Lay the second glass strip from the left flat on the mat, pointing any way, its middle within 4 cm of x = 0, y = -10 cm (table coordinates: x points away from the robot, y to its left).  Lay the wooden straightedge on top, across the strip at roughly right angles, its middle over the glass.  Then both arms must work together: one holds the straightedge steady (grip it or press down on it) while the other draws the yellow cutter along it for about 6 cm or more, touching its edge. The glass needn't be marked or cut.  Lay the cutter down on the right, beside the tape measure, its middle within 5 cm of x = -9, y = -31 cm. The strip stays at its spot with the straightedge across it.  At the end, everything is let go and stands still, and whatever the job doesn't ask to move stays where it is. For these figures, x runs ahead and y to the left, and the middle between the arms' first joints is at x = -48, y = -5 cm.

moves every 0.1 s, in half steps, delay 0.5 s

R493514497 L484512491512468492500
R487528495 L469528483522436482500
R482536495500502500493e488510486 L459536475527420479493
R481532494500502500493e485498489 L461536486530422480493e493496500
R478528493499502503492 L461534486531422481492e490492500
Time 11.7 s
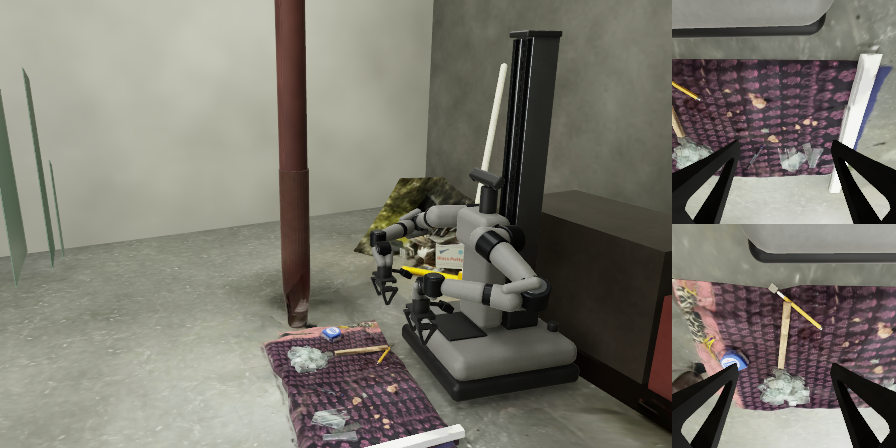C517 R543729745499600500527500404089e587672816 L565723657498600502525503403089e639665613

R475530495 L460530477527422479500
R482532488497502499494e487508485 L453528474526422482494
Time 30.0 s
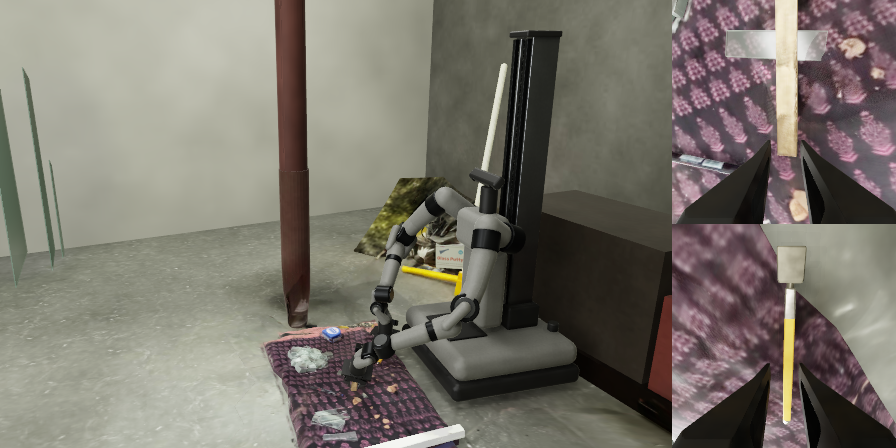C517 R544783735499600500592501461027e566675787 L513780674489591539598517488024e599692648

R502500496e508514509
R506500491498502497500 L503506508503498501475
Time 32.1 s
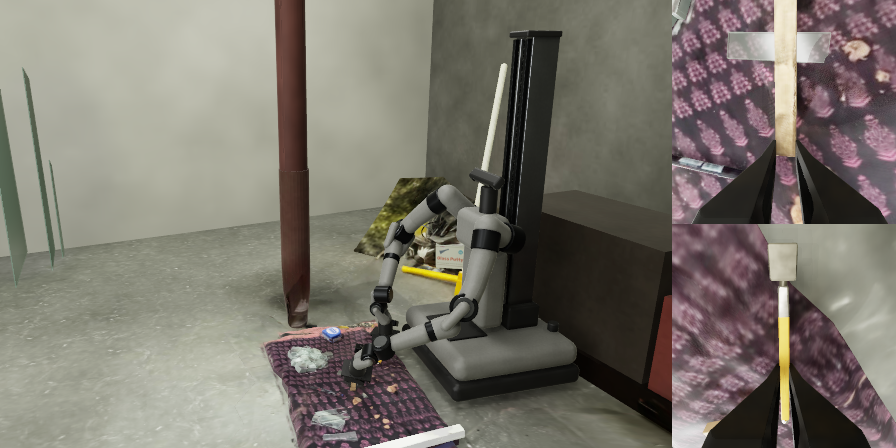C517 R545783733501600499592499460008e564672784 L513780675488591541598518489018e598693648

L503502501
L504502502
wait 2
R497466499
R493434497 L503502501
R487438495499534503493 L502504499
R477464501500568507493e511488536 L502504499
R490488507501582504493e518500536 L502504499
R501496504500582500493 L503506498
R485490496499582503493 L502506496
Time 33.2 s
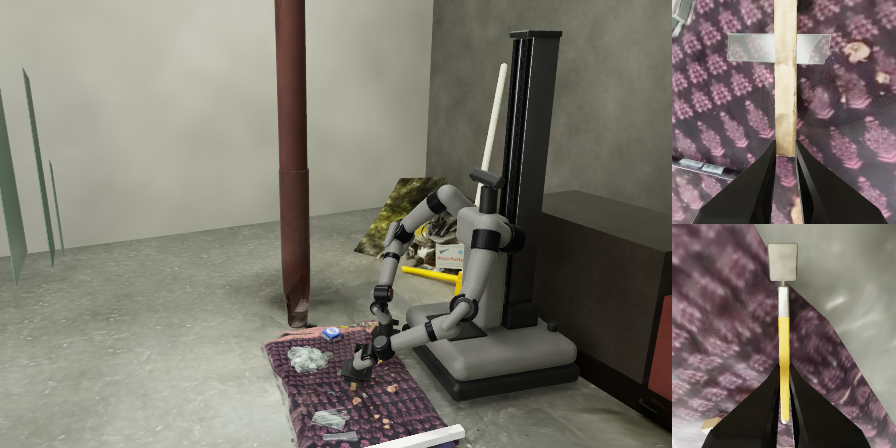C517 R546778732502600498592497461008e564670786 L513780675488591541598518489018e598693648

R479486495499580506493 L502506496
R483490497499580503493 L503506498
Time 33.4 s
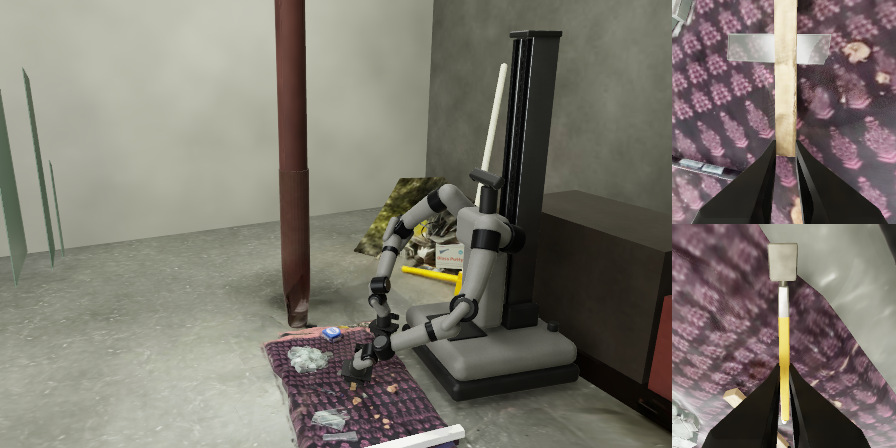C517 R540773731497600497580501440008e565668789 L513780675488590541598518489018e598693648

R492494498500582500493 L503506498
R492496498501582502493e528528522 L503506498
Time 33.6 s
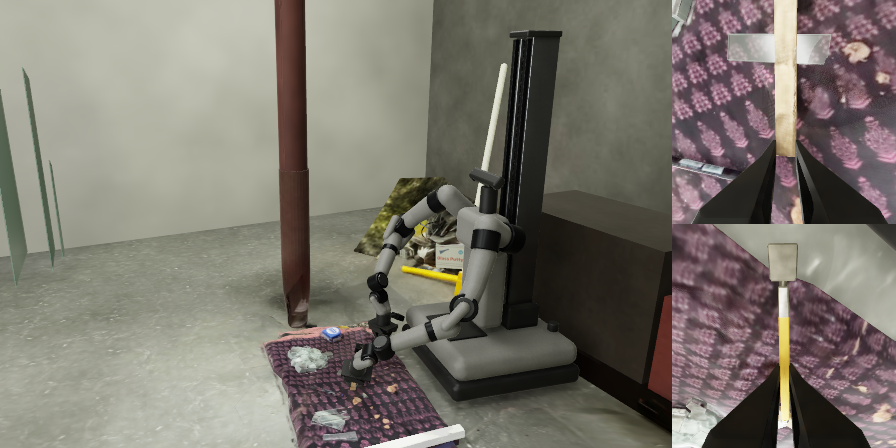C517 R542773731497600498560500420008e566669792 L513780675488590541598518489018e598693649

R492496496499580503493e526536516 L502506499
R498502497503580501493 L502506499
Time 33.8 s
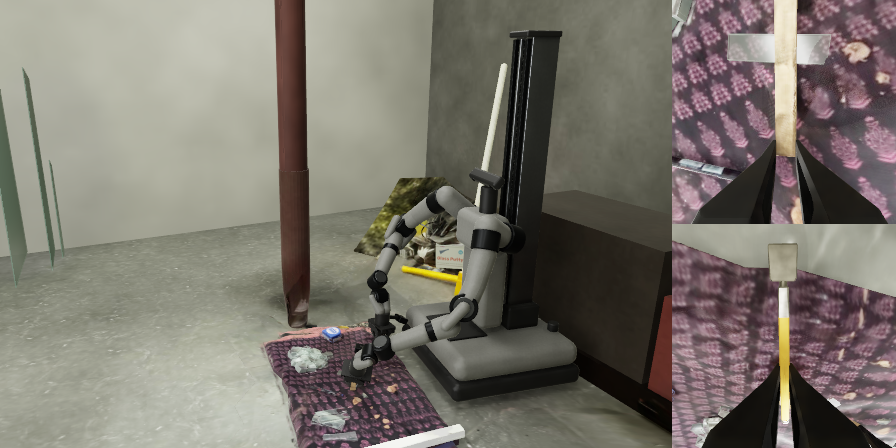C517 R538771730493600498534500406008e568669795 L513780675488590541598518489018e598693649

R499504496506580498493 L502506496
R496502491507580500493 L503506498
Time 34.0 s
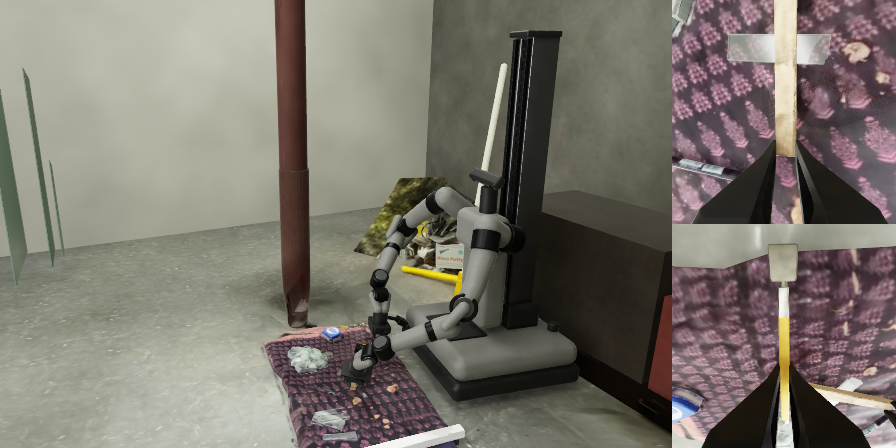C517 R536770729492600499505500400008e570670797 L513780675488590541598518489018e598693649

R496498476504580502493 L504506495
R497502478504580502493 L503506498
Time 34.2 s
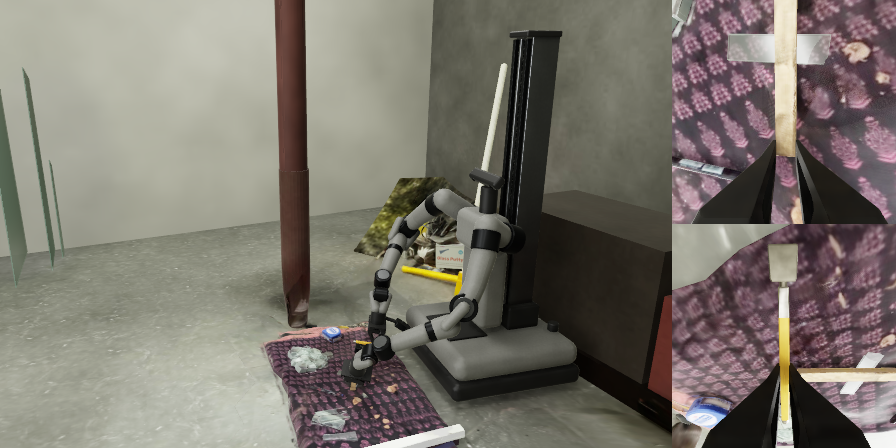C517 R533769728489599501476498403008e572673798 L513780675488590541598518489018e598693649

R495506479506578501493 L503506498
R495508482506578501493 L503506498
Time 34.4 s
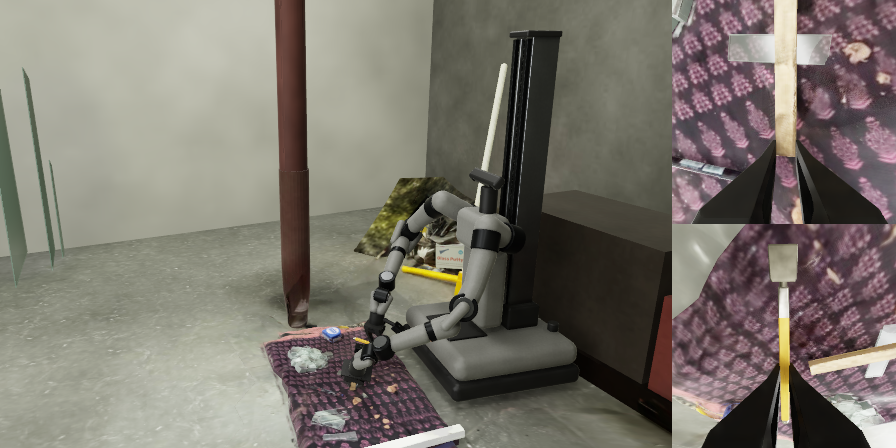C517 R532771731489599508449502414008e574677798 L513780675488590541598518489018e598693649

R491504480506580501493 L503506498
R492506474504572502493 L503506498
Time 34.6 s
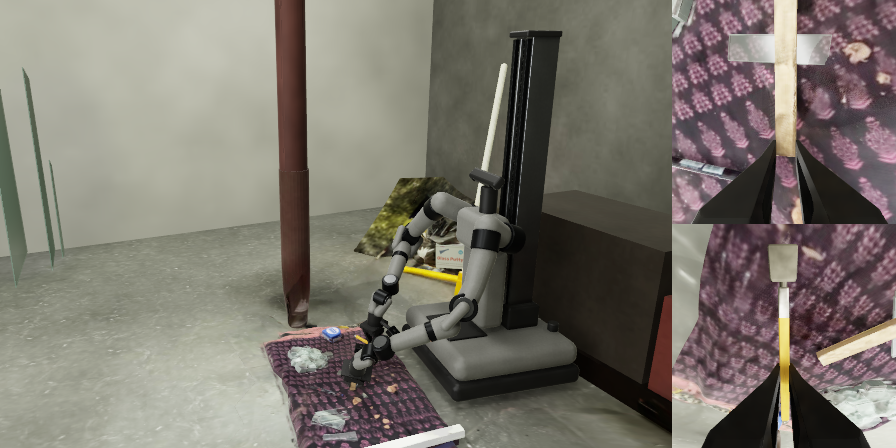C517 R531770729491599512426502433008e574683794 L513780675488590541598518489018e598693649

R490506471504564502493 L503506498
R487512463501534502493e481502430 L503506498
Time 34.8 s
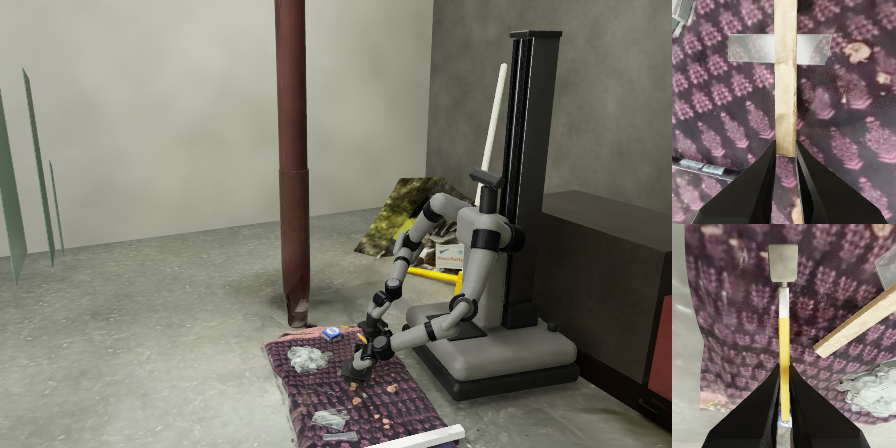C517 R530770727493598517410501456008e574688789 L513780675488590541598518489018e598693649

R481518458498510501493e486500444 L503506498
R487510470 L503506498
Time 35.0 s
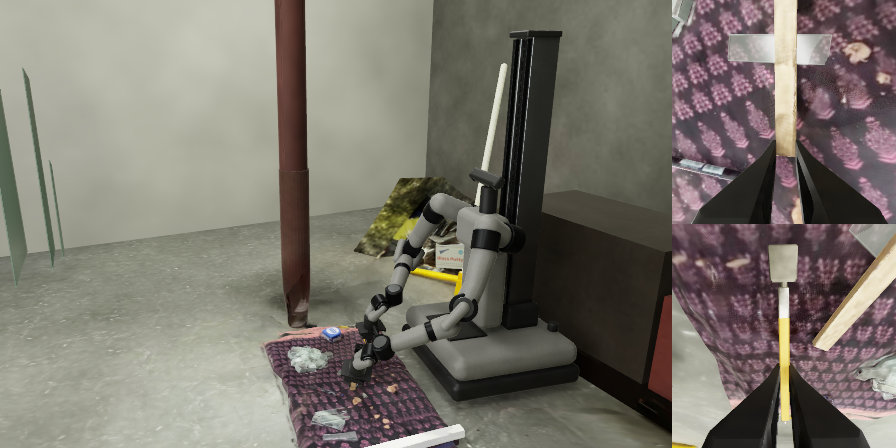C517 R529771727497598521401501484008e573692781 L513780675488590541598518489018e598693649

R497502485 L503506498
R505502497 L503506498
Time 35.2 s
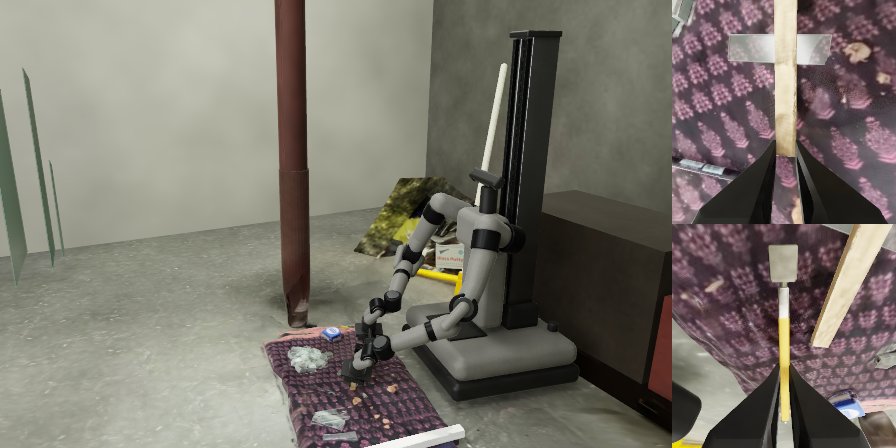C517 R528773725502597523400500507008e572694774 L513780675488590541598518489018e598693649

R506502498 L503506498
R503500498 L503506498
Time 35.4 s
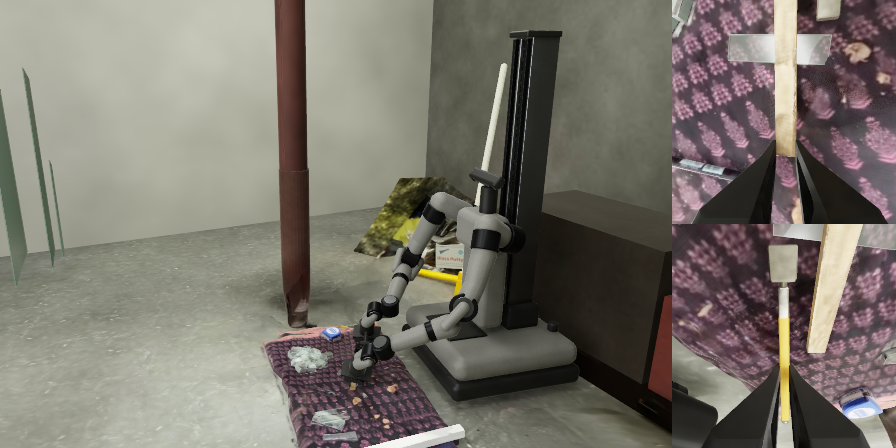C517 R526775722502597523401499512008e571695768 L513780675488590541598518489018e598693649

L503506498
L503506498
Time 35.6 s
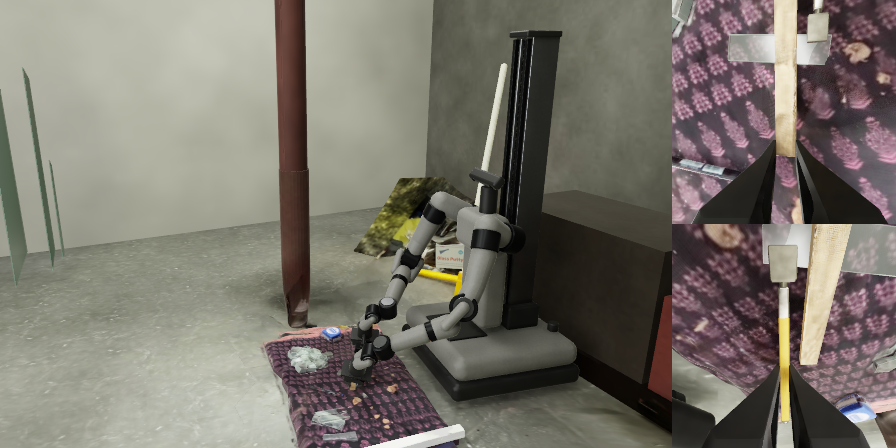C517 R525775720501597523401498512008e570695766 L513780675488590541598518489018e598693649

L503506498
L503506498
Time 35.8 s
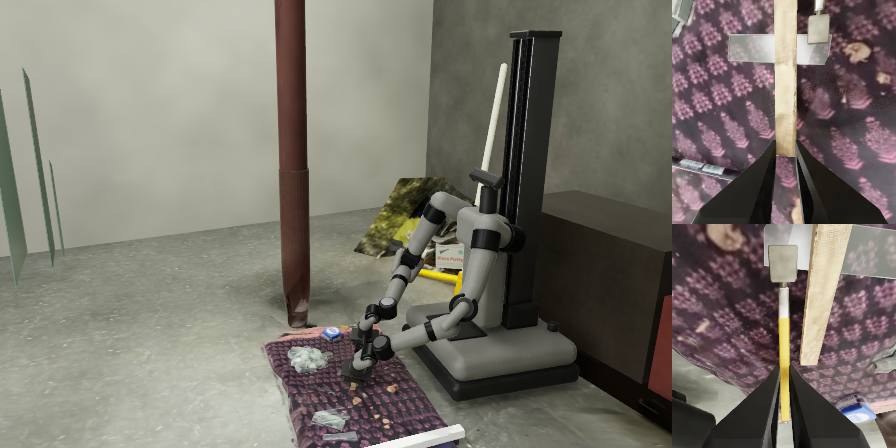C517 R525775720501597523401498512008e570695766 L513780675488590541598518489018e598693649

L503506498
L502506499
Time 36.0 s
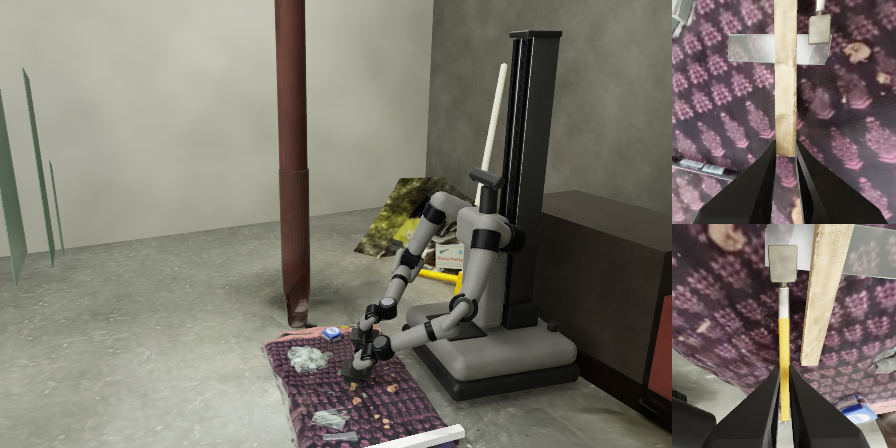C517 R525775720502597522401499512008e570695766 L513780675488590541598518489018e598693649

L503506498
L504506495
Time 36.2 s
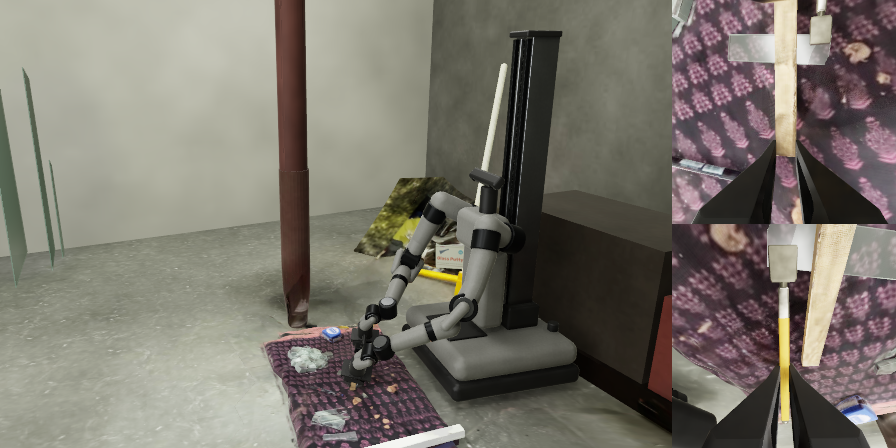C517 R525775720502597522401499512008e570695766 L513780675488590541598518489018e598693649

R488506504 L503506498
R473512507 L503506498
R479512526 L503506498
R498506536 L503506498
R504504548 L505506497
R501504555 L503506498
R501504550 L503506498
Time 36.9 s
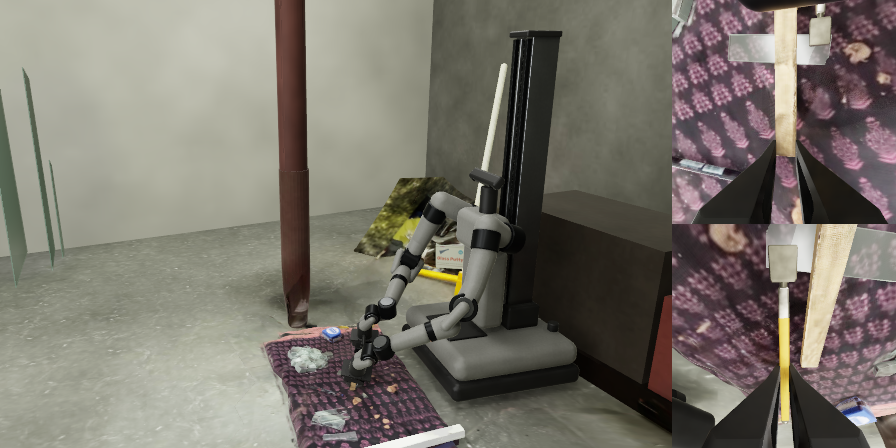C517 R522776721502597522401499512008e570695766 L513780675488590541598518489018e598693649

R502504549e504488541 L505506497
R501504550e504488541 L505506497
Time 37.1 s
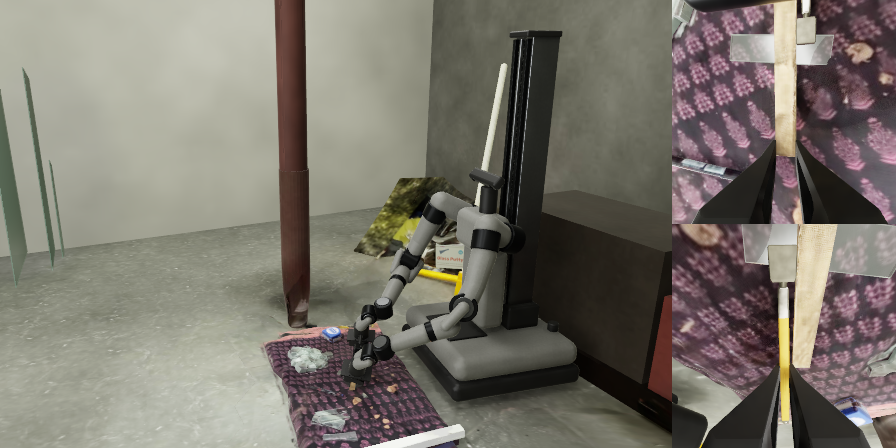C517 R522776722502598522401500511008e570695767 L512780675487590541598519489018e598693649

R499500554 L505506497
R500500549 L505506497
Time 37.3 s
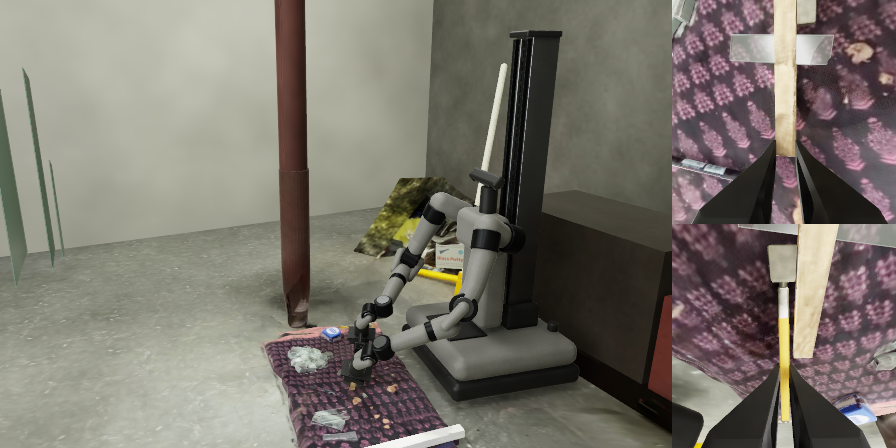C517 R522777728502597522401500512008e571695771 L512780675487590541598519489018e598693649

R499502552 L505506497
R499504554 L505506497
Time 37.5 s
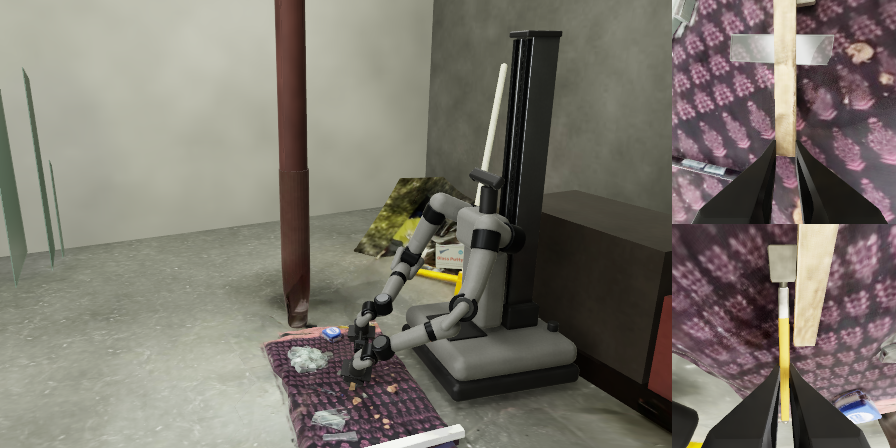C517 R523777732503598521401500512008e572694775 L512780675487590541598519489018e598693649

R499502552 L505506497
R498500533 L505506497
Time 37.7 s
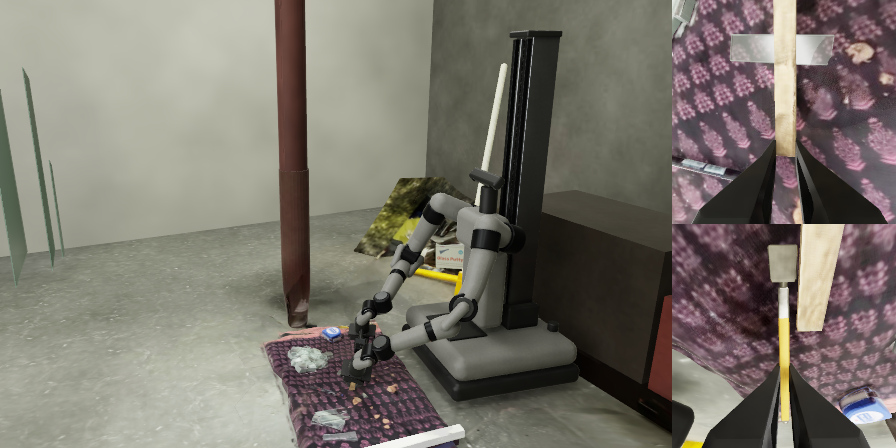C517 R523777736503598522401500512008e573693779 L512780675487590541598519489018e598693649

R499500516 L505506497
L505506497
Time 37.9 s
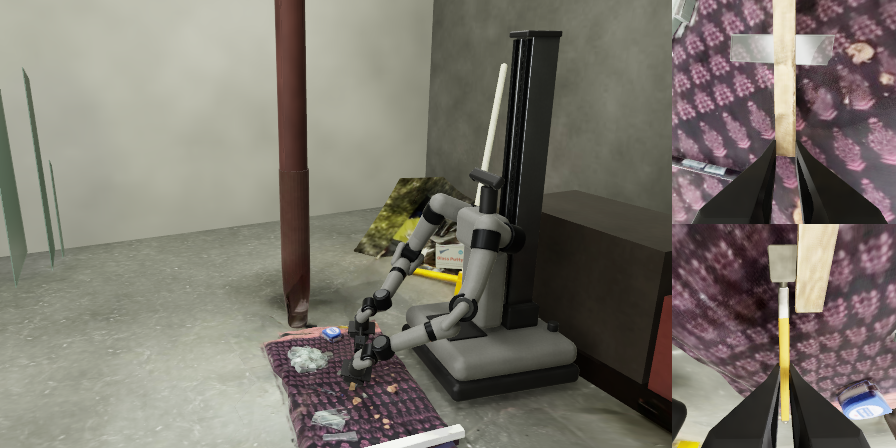C517 R523777741503598522401500512008e574693783 L512780675487590541598519489018e598693649

R496498498 L505506497
R497500499 L505506497
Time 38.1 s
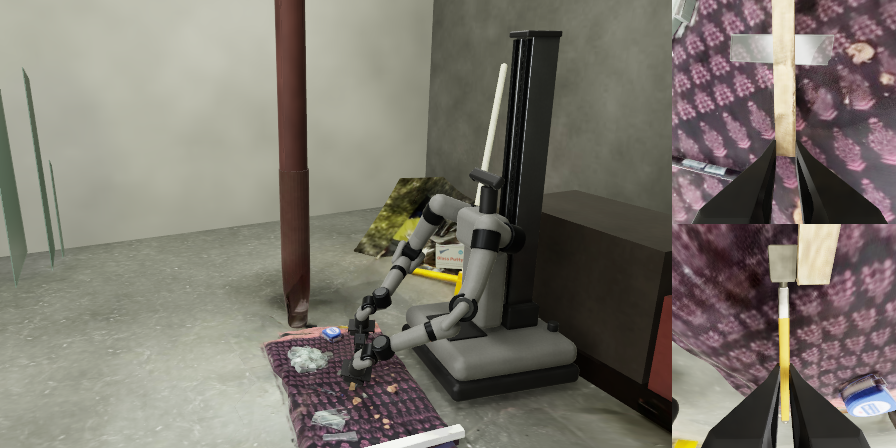C517 R523777745503598522401500512008e575692786 L512780675487590541598519489018e598693649

R497500499 L505506497
L505506497
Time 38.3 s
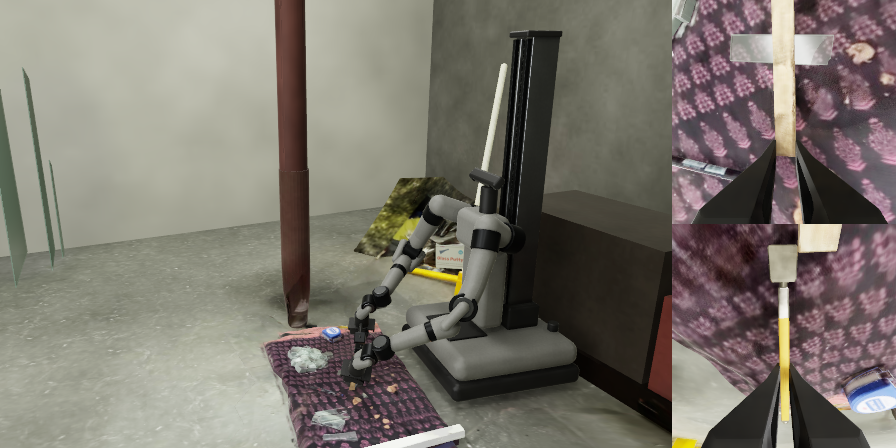C517 R524778748503597523401500512008e575692787 L512780675487590541598519489018e598693649

L505506497
L505506497
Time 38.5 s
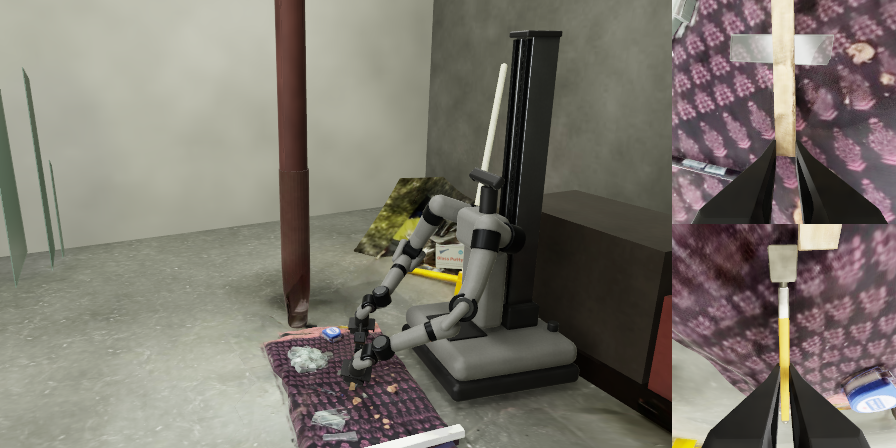C517 R524778748503597523401500512008e575692787 L512780675487590541598519489018e598693649

L505506497
L505506497
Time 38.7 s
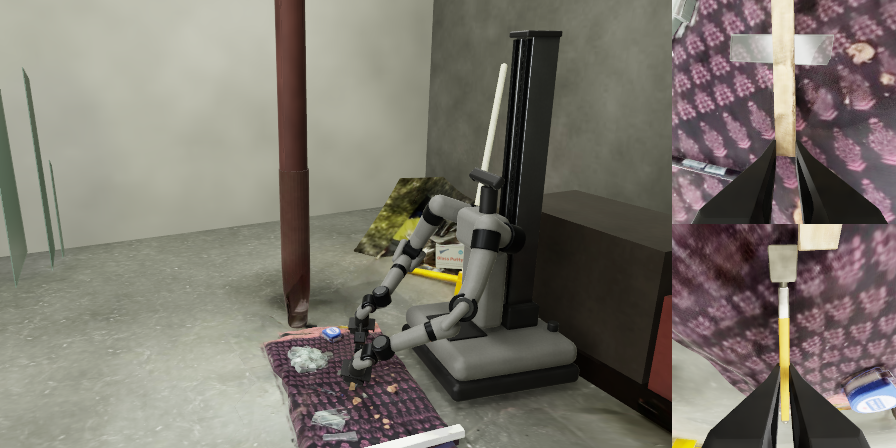C517 R524778748503597523401500512008e576692787 L512780675487590541598519489018e598693649

L505506497
L505506497
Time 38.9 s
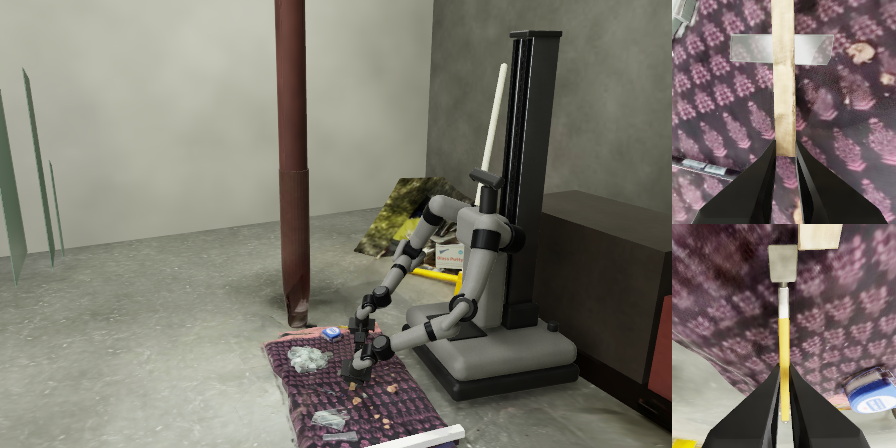C517 R523778748502597523401500512008e576692787 L512780675487590541598519489018e598693649

R517494500 L505504497
R534486501 L505502497
R514494520487492499493 L505502497499500498525
R479506544477486499493 L506500498499500498525
R456514569473486499493 L505498497499500498522
R500500500500500500493 L500500500500500500506
R500500500500500500493
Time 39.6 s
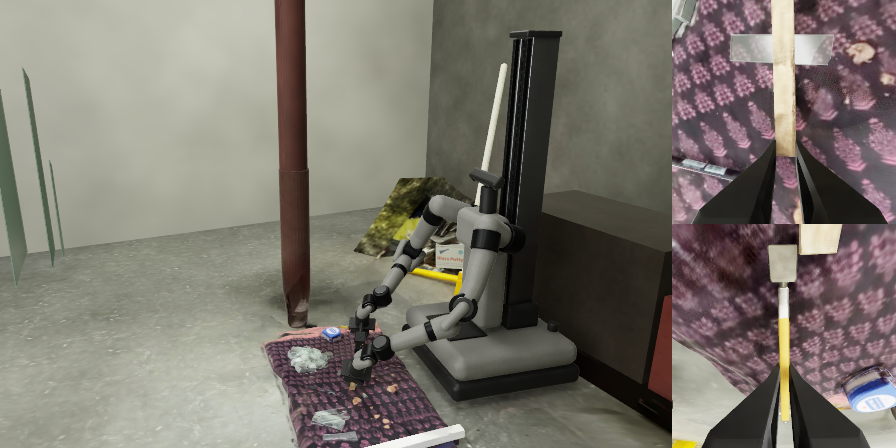C517 R525776746502598521401499512008e577692789 L512780675487590541598519489018e598693649

R500498471489492498493
R478494525
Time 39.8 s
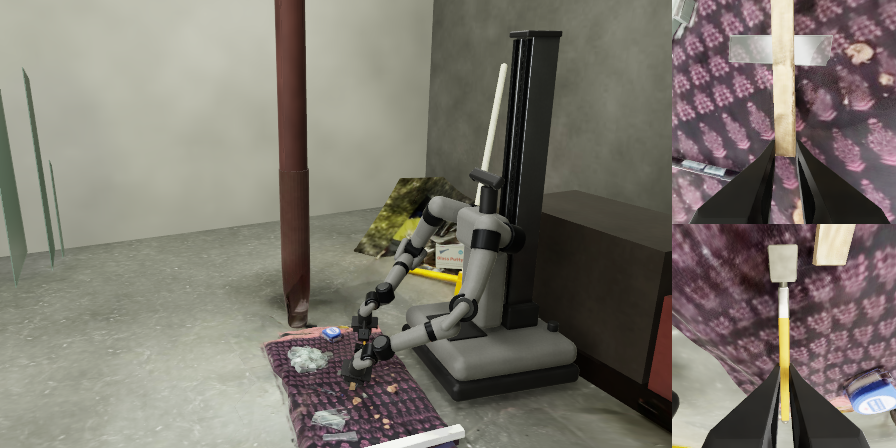C517 R522775749500599512400499507008e579691794 L513781676487590541598519489037e598693649

R499504520
R508506497
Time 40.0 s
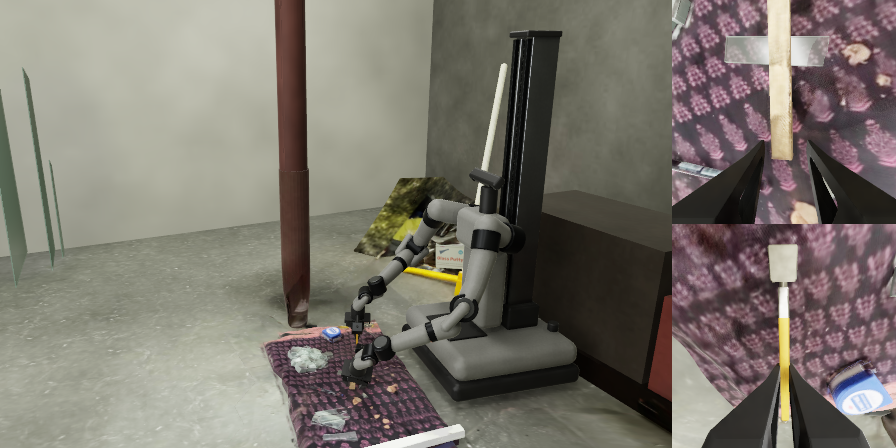C517 R519776758498599514400497508008e581691797 L513781676487590541597519488041e598693649

R508504497
R504502499
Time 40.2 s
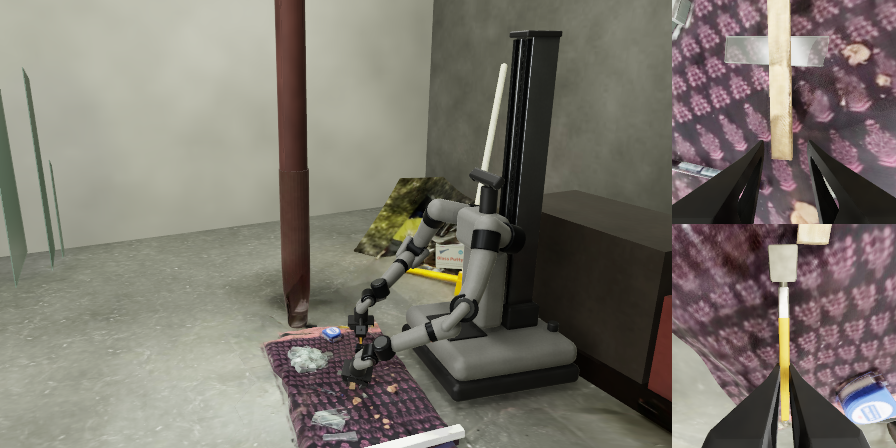C517 R519775750499600505400499503008e581691797 L513781676487590541597519488041e598693649

hold
hold
